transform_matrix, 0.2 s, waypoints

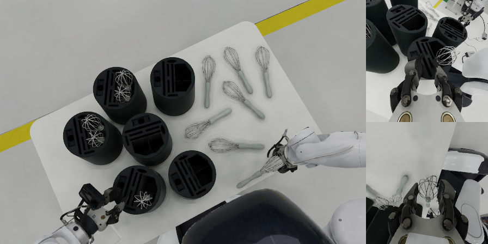R 176 -328 55, -2 7 -100, -99 -13 1, 49. L 290 203 239, 31 -83 -46, -87 -44 23, 21. Camera 225 34 1227, 19 -9 -98, -42 -91 0
right matrix: 0.128 -0.992 -0.019 0.176 -0.989 -0.129 0.068 -0.328 -0.070 0.010 -0.998 0.055; gripper: 0.049
left matrix: 0.393 -0.867 0.306 0.290 -0.330 -0.444 -0.833 0.203 0.858 0.227 -0.460 0.239; gripper: 0.021

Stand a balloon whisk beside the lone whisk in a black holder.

right matrix: 0.219 -0.976 -0.011 0.186 -0.969 -0.219 0.118 -0.314 -0.117 -0.015 -0.993 0.099; gripper: 0.005
left matrix: 0.399 -0.866 0.301 0.288 -0.337 -0.444 -0.830 0.204 0.853 0.230 -0.469 0.235
